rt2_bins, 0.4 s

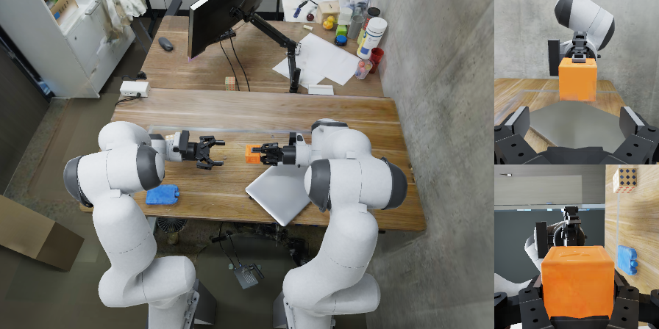R 501 -32 214, 3 100 -7, -1 -7 -100, 51. L 505 98 209, 2 -100 -5, -100 -2 1, 85. Camera -118 -31 1207, 50 3 -87, 5 -100 0

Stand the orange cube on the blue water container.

0 130 137 130 135 127 130 221 129 127 129 127 129 128 0
